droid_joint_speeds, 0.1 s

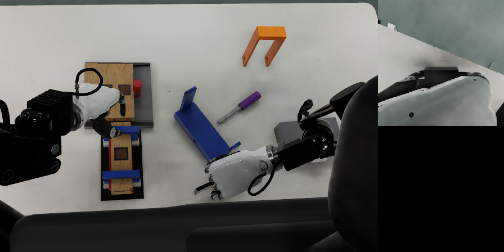R joints 88 -10 -45 97 -135 -24 -2, 213 -38 46, -8 -4 -100, -39 92 -1, 53, tips -36 107 225, -28 176 204, -40 120 159, -60 125 150, -80 130 142. L joints -91 57 44 -113 67 19 12, 336 195 121, -12 -60 -79, 98 -17 -3, 37, tips 36 118 224, 31 172 207, 41 123 159, 61 128 151, 82 134 144. Camera 5 181 879, 39 -16 -91, -6 -99 14

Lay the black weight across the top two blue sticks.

[-0.06, -0.03, 0.08, 0.00, 0.12, -0.01, -0.03, 0.95, 0.000, 0.000, 0.000, 0.000, 0.000, 0.000, 0.000, 0.000, 0.000, 0.000, 0.000, 0.000, 0.000, 0.000, 0.000, 0.00, 0.00, 0.00, 0.00, 0.00, 0.00, 0.00, 0.54, 0.000, 0.000, 0.000, 0.000, 0.000, 0.000, 0.000, 0.000, 0.000, 0.000, 0.000, 0.000, 0.000, 0.000, 0.000]
